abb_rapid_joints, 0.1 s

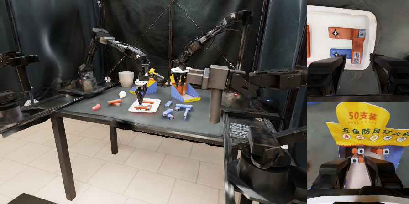R joints -22 -3 36 -11 37 29, 160 -139 86, 23 26 -94, 73 -69 -1, 24. L joints -18 36 -17 0 70 -34, -161 -8 58, -1 -1 -100, -97 -25 2, 45. Camera -979 -378 350, 89 33 -32, 35 -94 0
T_ROB_R: MoveAbsJ [-22.2,-2.6,35.6,-11.3,36.7,29.1], vmax, fine, tool0;
T_ROB_R: g_MoveTo 24.4;
T_ROB_L: MoveAbsJ [-17.5,35.6,-17.3,0.1,70.4,-33.7], vmax, fine, tool0;
T_ROB_L: g_MoveTo 44.7;

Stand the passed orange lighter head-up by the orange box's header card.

T_ROB_R: MoveAbsJ [-22.5,-1.2,35.5,-11.5,35.8,29.3], vmax, fine, tool0;
T_ROB_R: g_MoveTo 0.0;
T_ROB_L: MoveAbsJ [-17.3,37.4,-16.3,0.0,69.0,-33.9], vmax, fine, tool0;
T_ROB_L: g_MoveTo 45.9;
